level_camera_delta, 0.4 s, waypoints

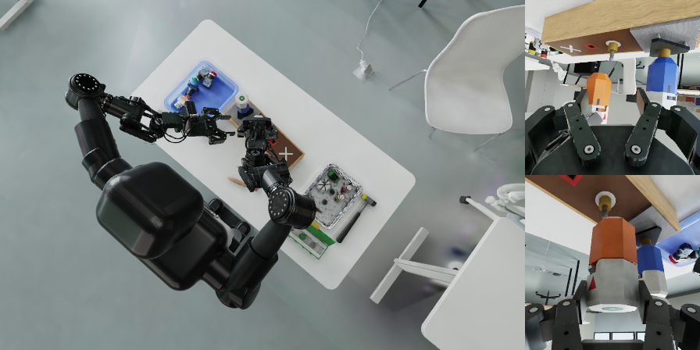R -10 1082 385, 3 72 69, -100 1 4, 49. L -115 1125 391, 86 48 18, -27 12 96, 66. Camera 1316, 0 98 18, 100 0 0

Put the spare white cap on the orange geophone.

R514527523500492501457 L482501515492480514501
